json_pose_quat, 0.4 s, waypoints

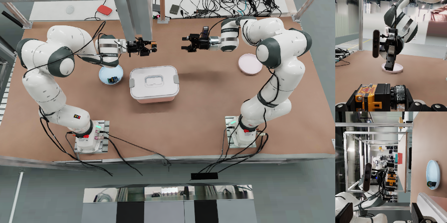R 488 -119 291, 4 100 -1, 0 -1 -100, 83. L 478 61 281, 9 -98 -16, -99 -11 10, 65. Camera -319 6 1259, 33 -1 -94, -4 -100 0
{"right": {"position": [0.488, -0.119, 0.291], "rotation": [0.705, -0.709, 0.016, -0.013], "gripper": 0.083}, "left": {"position": [0.478, 0.061, 0.281], "rotation": [0.458, 0.589, -0.484, 0.457], "gripper": 0.065}}

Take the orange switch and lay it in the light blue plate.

{"right": {"position": [0.476, -0.143, 0.301], "rotation": [0.707, -0.707, 0.010, -0.006], "gripper": 0.089}, "left": {"position": [0.472, 0.138, 0.262], "rotation": [0.382, 0.711, -0.458, 0.373], "gripper": 0.025}}
